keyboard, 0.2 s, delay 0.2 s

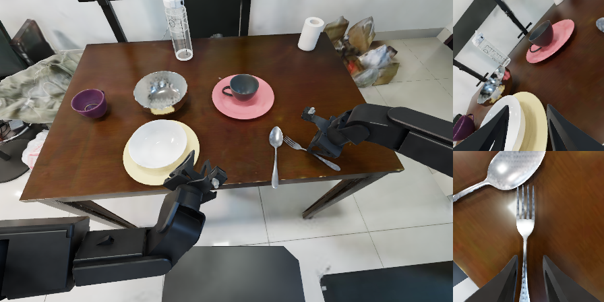R 257 516 312, -26 95 20, 56 -1 83, 28. L -68 435 226, 13 22 97, 71 66 -24, 43. Base. Camera 548, 0 87 50, 100 0 0

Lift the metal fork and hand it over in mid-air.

R> a1 f5 w1 x1
